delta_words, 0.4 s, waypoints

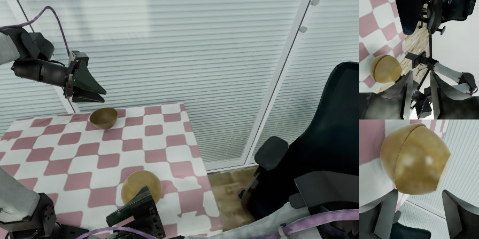R -84 469 202, -38 44 81, -22 -90 39, 68. L -225 284 426, 87 45 22, 47 -88 -2, 26. Camera 563, 0 66 75, 100 0 0

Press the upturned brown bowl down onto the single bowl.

R left 11 up 4 away 3 tipaway 0 close 1 L right 0 open 1
